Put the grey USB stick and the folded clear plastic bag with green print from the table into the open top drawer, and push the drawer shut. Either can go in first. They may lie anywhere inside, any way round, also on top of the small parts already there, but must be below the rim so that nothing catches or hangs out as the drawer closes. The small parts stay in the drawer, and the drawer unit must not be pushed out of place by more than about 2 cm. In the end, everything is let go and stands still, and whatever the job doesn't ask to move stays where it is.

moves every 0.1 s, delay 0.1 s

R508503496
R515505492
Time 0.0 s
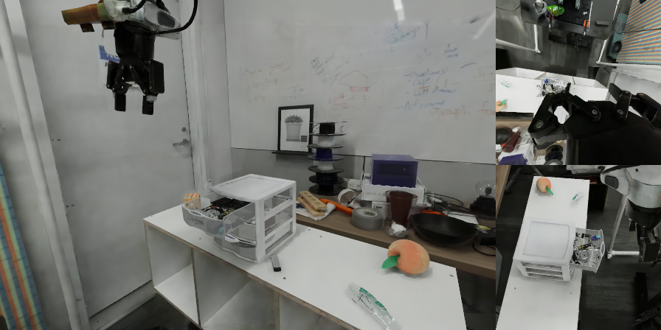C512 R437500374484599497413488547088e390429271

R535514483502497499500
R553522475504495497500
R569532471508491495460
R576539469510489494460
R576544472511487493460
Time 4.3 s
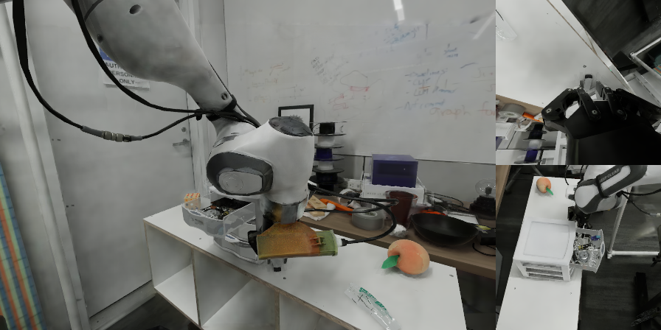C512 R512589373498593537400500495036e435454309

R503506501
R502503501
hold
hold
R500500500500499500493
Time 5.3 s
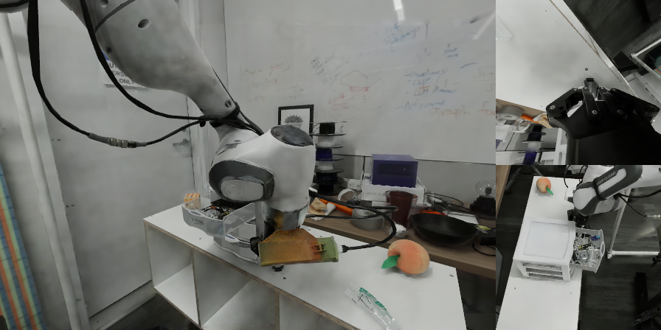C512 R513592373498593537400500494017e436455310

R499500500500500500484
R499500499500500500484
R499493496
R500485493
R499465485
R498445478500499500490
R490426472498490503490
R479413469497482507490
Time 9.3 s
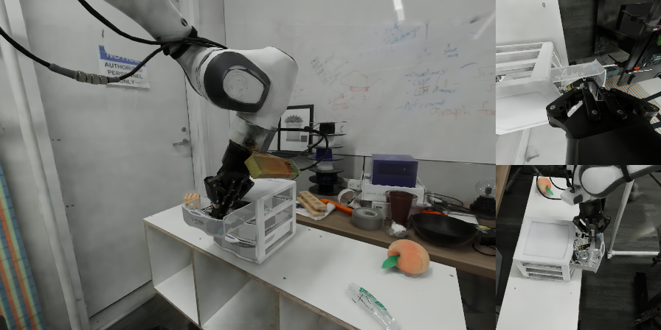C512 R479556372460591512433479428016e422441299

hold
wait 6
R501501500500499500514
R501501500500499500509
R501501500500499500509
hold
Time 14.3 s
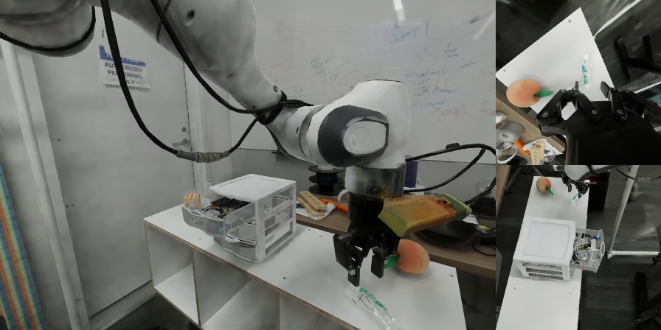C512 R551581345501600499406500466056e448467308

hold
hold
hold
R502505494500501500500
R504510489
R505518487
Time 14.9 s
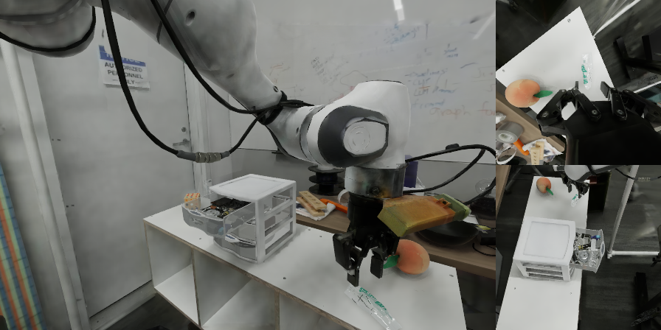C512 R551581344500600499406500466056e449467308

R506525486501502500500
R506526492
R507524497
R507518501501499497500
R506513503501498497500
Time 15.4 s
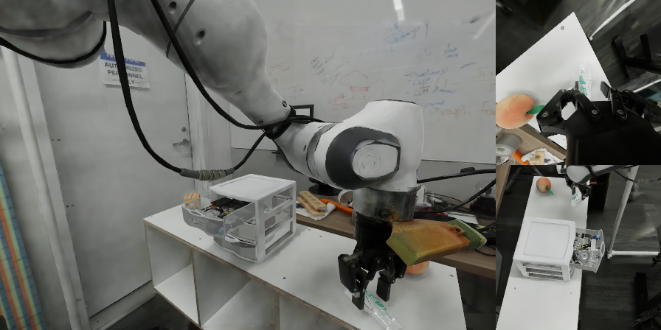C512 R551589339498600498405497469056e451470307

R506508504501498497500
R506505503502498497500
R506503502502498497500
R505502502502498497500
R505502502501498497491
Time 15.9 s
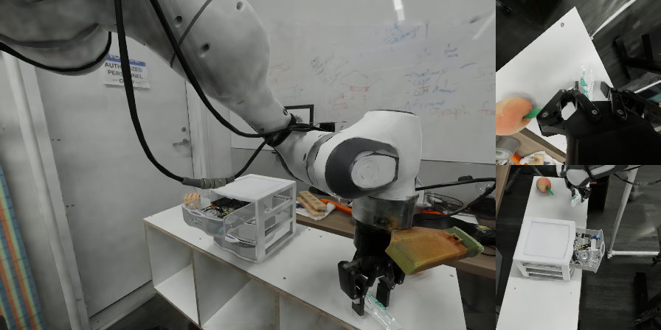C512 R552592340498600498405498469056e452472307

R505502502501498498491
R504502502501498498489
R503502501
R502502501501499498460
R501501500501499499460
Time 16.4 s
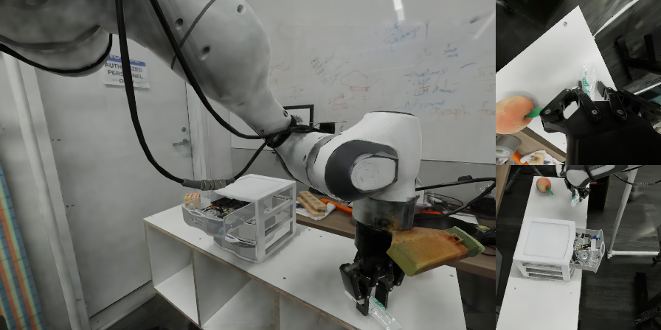C512 R553593340500600499405499468041e452473308

R499501499500500500461
R498500499500500500470
R498500499500500500474
R498500499500500500474
R498500499500500500474
R498500499
R498500499
R498500499
R498499499
R498499499
R498499499
R498499499
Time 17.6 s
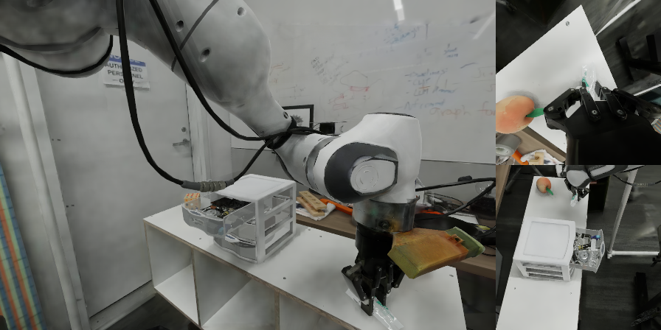C512 R553593340501600500405501467027e453473308

R498499499
R498499499
R498499500
hold
hold
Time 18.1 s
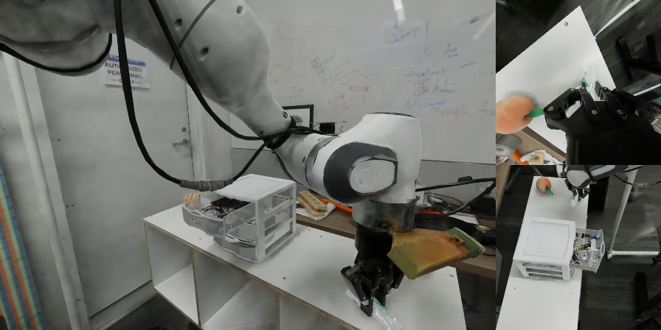C512 R553593340500600500405500468027e452472307

hold
R500490501
R499480502
R493456505
R486436508500498500490
R471421515501494498490
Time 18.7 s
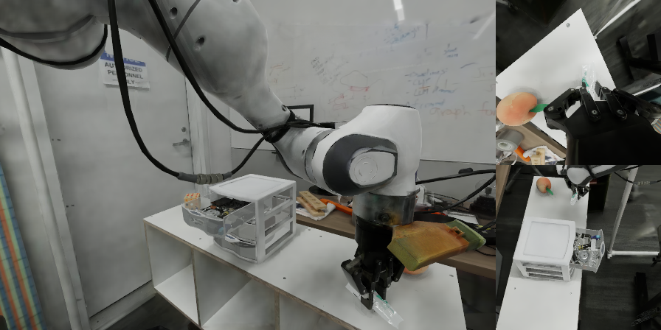C512 R553588341501600501405502467027e450469307

R459414519501490497490
R444418524501487496490
R434425526501485495490
R427436528501484495490
R425444530502484494490
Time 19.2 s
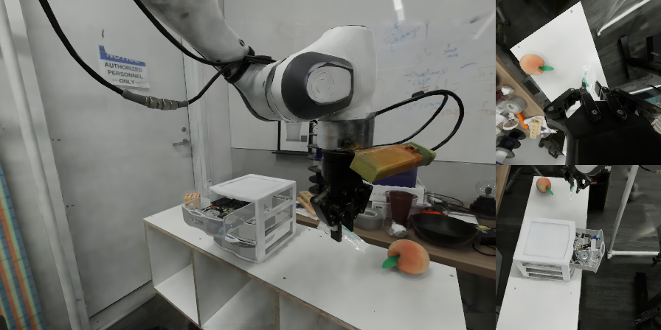C512 R539559352506600506411509455027e435450301

R424454531502485492490
R424460533502485492490
R423468534503486491490
R423474536503487491490
R424486537503488491490
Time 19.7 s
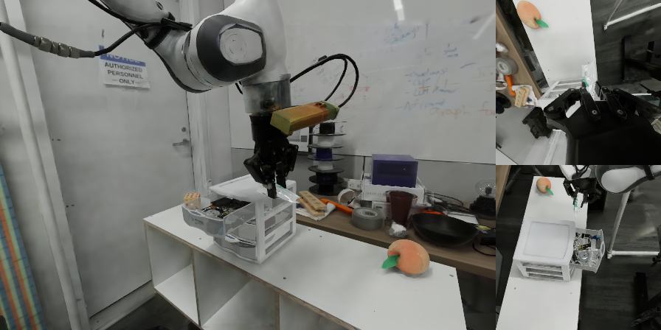C512 R510543368512598513424518437027e415436292

R425495537503489492490
R436513532502494494490
R448527527501497496490
R470536517501501497490
R488540510500502498490
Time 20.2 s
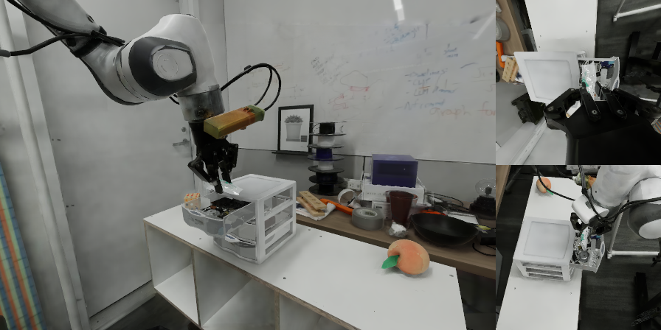C512 R482544381515597519435524428027e404432287

R503534505500503498490
R510528504500503498490
R512516506500503498490
R513507506500503498490
R513501506500503498490
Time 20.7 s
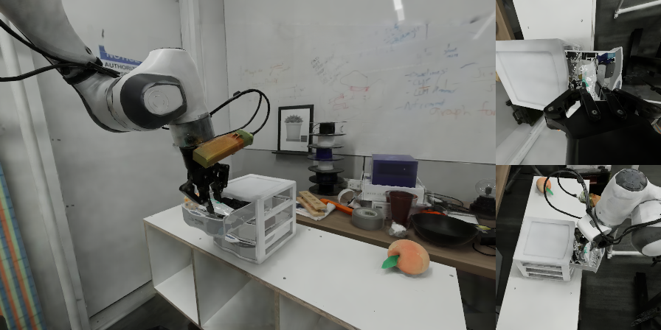C512 R476558382516597520436525427027e406433291

R512498506500503498490
R512498505500503498490
R512498505500503498490
R511499505
R509500505
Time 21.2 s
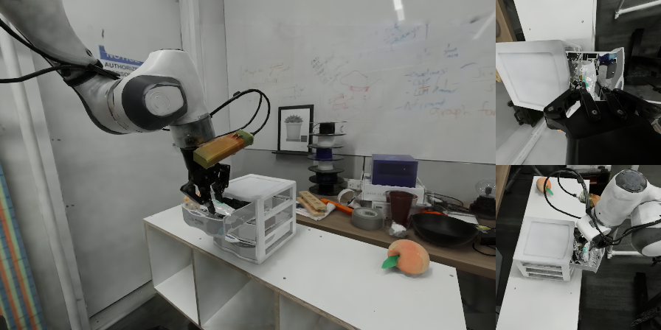C512 R477557382517597520435526428027e407433291

R507501504
R503501503
R501501502
hold
R498499500
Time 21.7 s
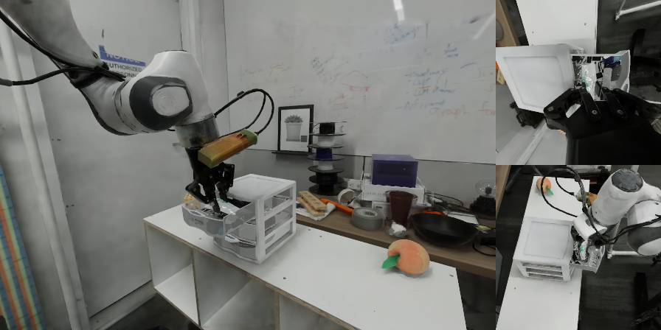C512 R480558383518596519434527429027e408434293

R498499499
R498499499
R499499499
R499499498
R499499498
R499499498
R499499499
R498499499
R498499499
R498499499
R499499499
R499499499
R499499499500500501514
R499499499500500501508
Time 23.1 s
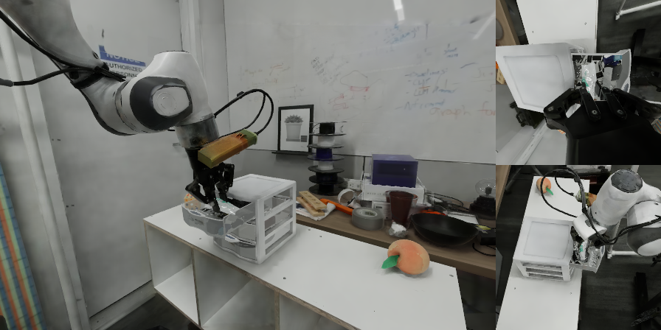C512 R480558384518596519435527429027e408434293

R499499498499500501508
R499500498
hold
hold
hold
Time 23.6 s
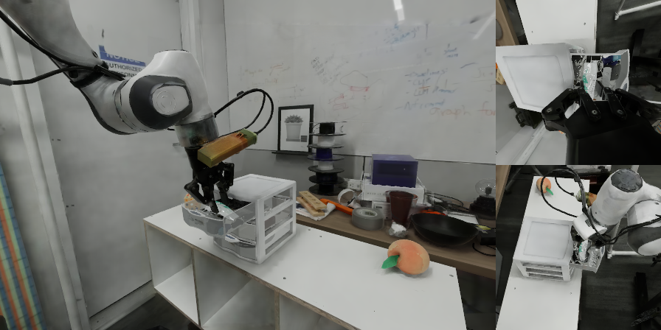C512 R479557383518597519434526429034e408434293

hold
hold
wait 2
R500492500
R499484499
R490472490
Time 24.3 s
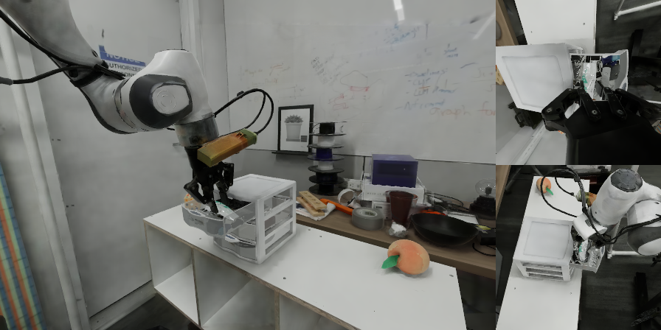C512 R479557383517597518434525429034e407433292

R480464482
R464469466
R450479453
R443501447
R441519446
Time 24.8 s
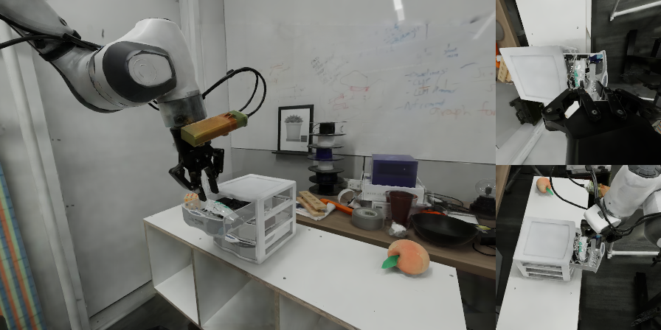C512 R472547375516597518434524429034e400430281

R453532457
R466538470502500497500
R481534484503500497500
R490528493502500497500
R497517499502500497500
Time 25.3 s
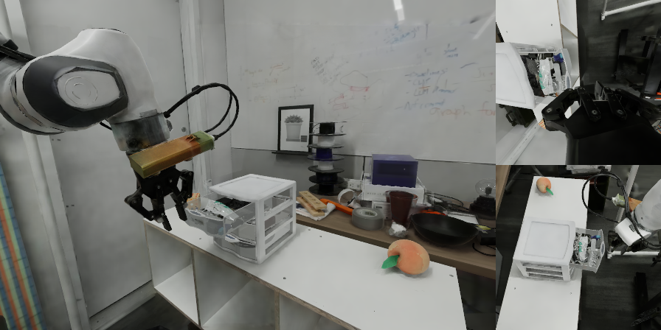C512 R458557360515597517434523429034e393429271

R500510503502500497500
R502506504502500497500
R502505504502500497500
R502504504
R501505503
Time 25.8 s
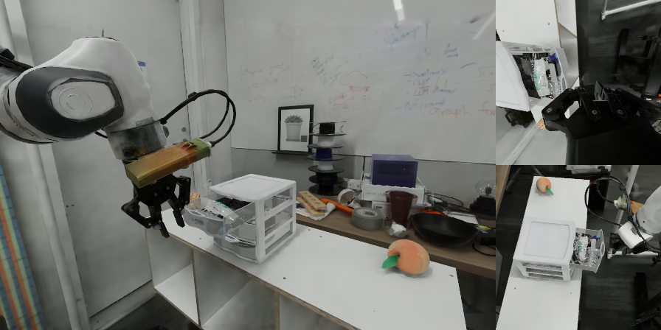C512 R457559360516597518434524429034e393429272

R501505502
R501504501
R502502500
R502500500
R502499500
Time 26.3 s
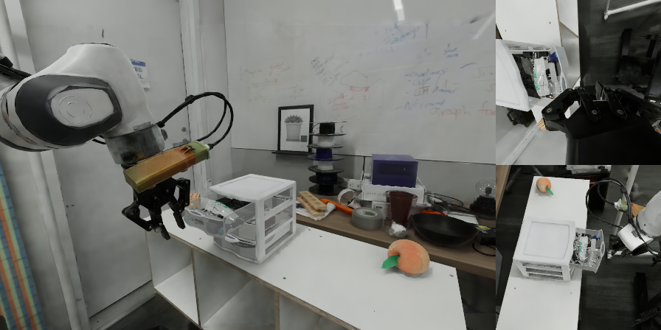C512 R457561361518596519435526429034e394429273

hold
hold
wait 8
R503499503
R505499506
R508499509
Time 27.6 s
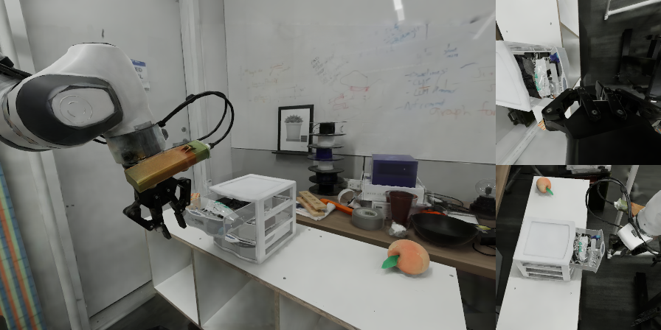C512 R458561361518596519435527429034e394429273

R511501512
R513503514
R515504515
R518505519
R522505522
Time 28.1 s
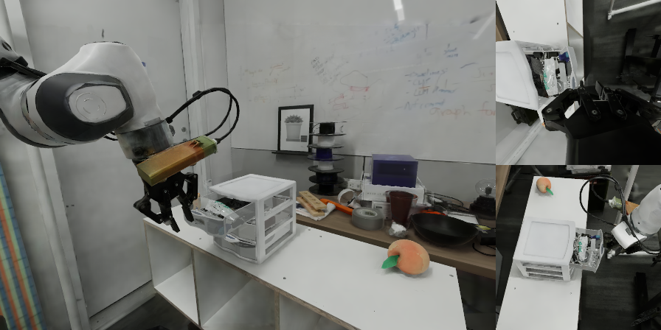C512 R461559365519596521435528430034e396429276

R526505526
R529505529498500502500
R529505529498500503500
R528505528498500503500
R524506524498499503500
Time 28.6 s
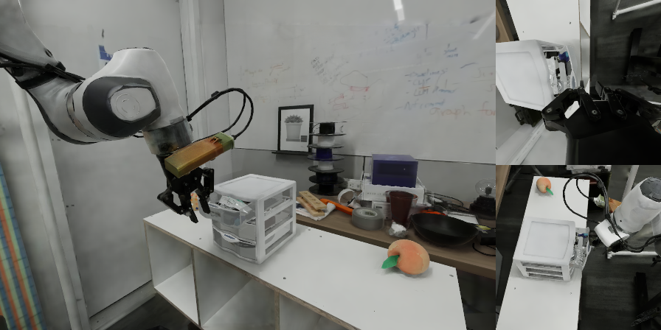C512 R470559375520596521435529430034e402431285

R521506520498499503500
R516506515498499503500
R513505512498499502500
R508505507498499502500
R504504503498499502500
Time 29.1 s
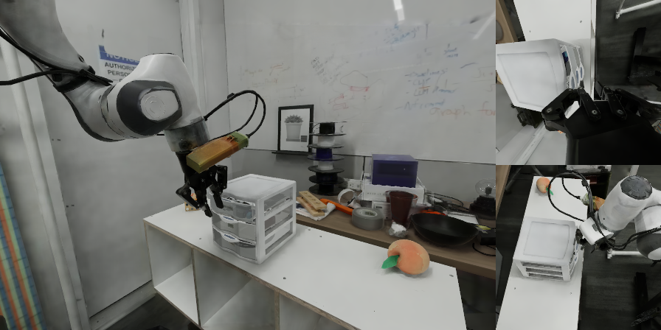C512 R476559382520596520434529430034e406433291

R502504500498499503500
R501503500498499502500
R501503500
R501503500
R501503501
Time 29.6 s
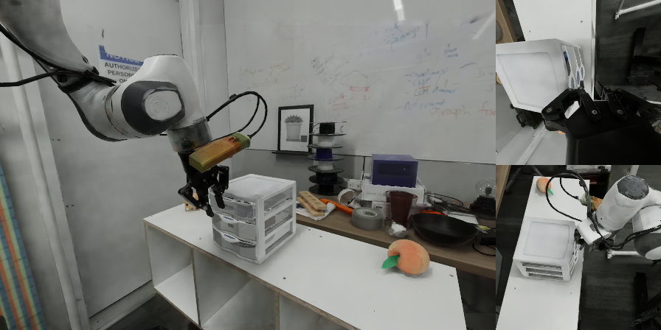C512 R477559382519596519434527430034e407433292

R501502501
R500501502
R499500503
R499500503
R499499502
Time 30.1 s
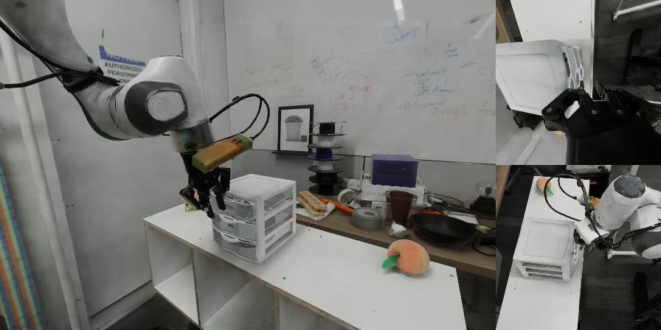C512 R477560382518597518434525429034e408434293

R500499502
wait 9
R495498495
R490497489
R479486479
R469476468
R465468462
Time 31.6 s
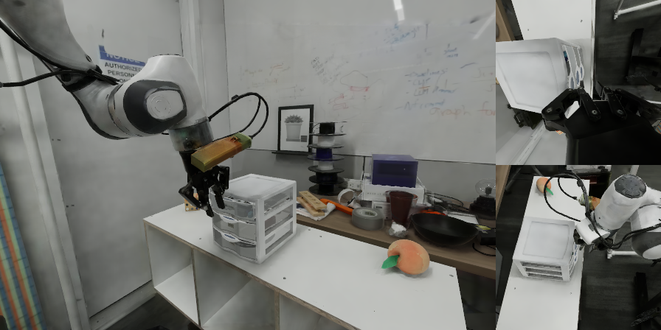C512 R476558382518596519435526429034e406433291

R464464459
R468469463
R473477468
R479489474
R484499478497501501500
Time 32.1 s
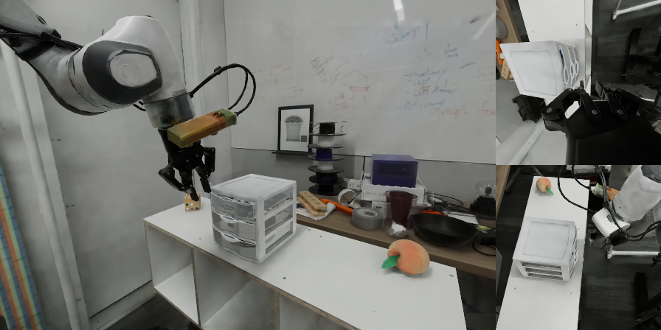C512 R469546376519596521435529429034e397429278

R487505481497501501500
R489508483497501501500
R490507484497501501500
R490506485497501501500
R492504486
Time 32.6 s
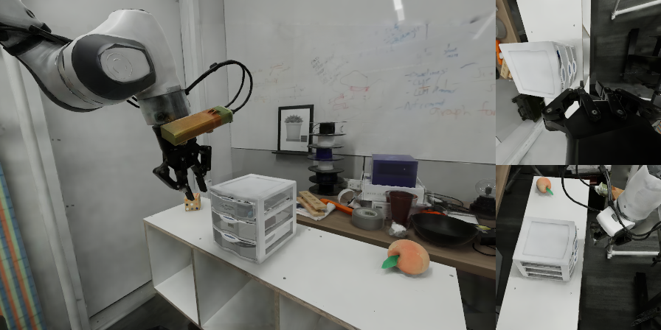C512 R467545374518596521435528429034e396429275

R495501490
R497499494
R500499497
hold
hold
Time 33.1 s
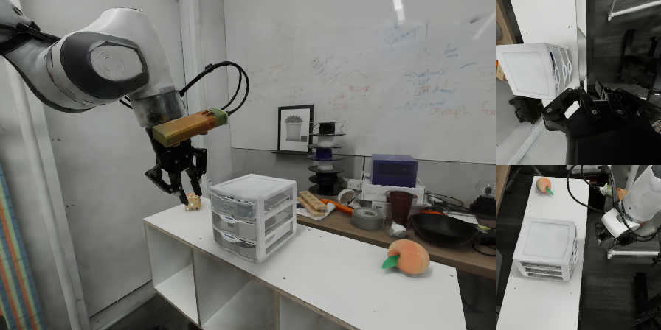C512 R465546370518596519434526429034e394429273

R502501501
R502501501
R502501501
R502501501
R502501501
R502501501
R501501501
R501501502
R501501502
R501501502
hold
R501500502
R501499502
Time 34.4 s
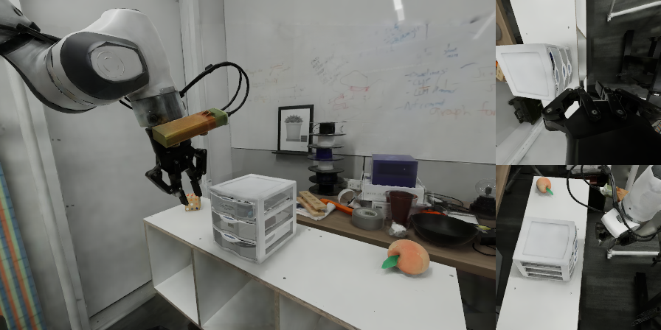C512 R466546370518597519434526429034e394429273

R501499501
hold
hold
hold
hold
hold
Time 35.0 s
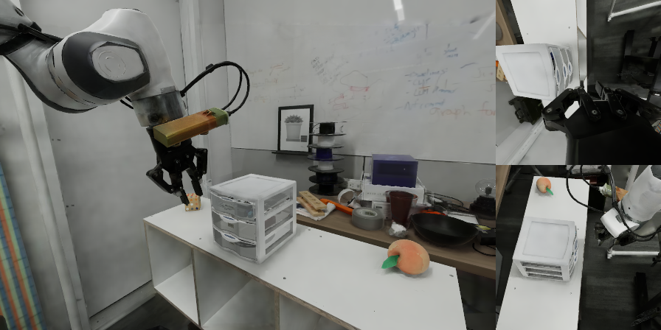C512 R466546370518597519434526429034e394429274

hold
hold
hold
hold
hold
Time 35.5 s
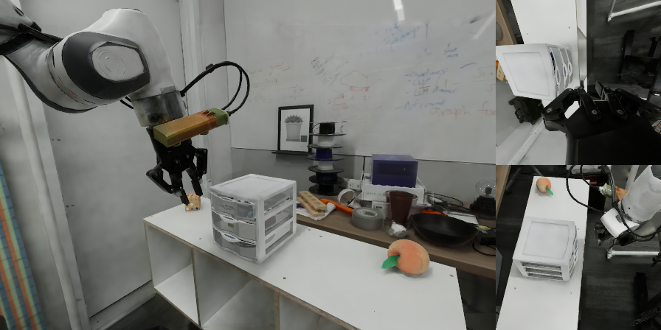C512 R466546370518597519434526429034e394429274

hold
hold
hold
hold
hold
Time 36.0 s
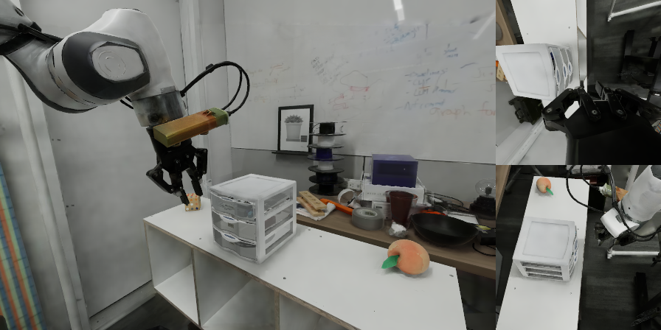C512 R466546370518597519434526429034e394429274

done
